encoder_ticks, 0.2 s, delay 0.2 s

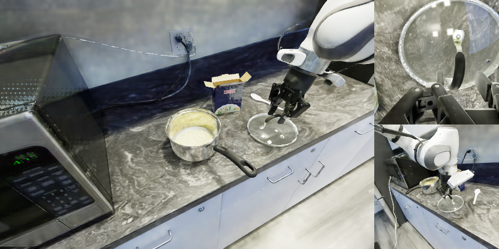R joints -40 28 37 -113 2 137 -88, 620 3 68, 5 29 -96, -98 19 0, 47. Camera 326 453 483, 68 -29 -67, -46 -89 -8
1591,2364,2474,757,2065,3612,1050,47

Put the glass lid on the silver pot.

1607,2372,2459,767,2048,3613,1058,0
